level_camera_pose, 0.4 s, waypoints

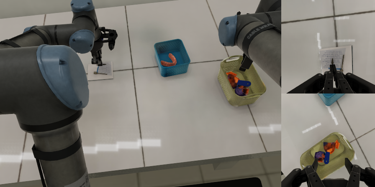R 357 706 572, 0 100 0, 40 0 92, 73. L -215 816 677, 1 100 0, 0 0 -100, 4. Camera 855, -3 85 53, 100 4 0
R589676393500600500540500592073 L446704419501600500500500400004

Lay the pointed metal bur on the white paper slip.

R589676393500600500540500592074 L446709420501600500501500400000
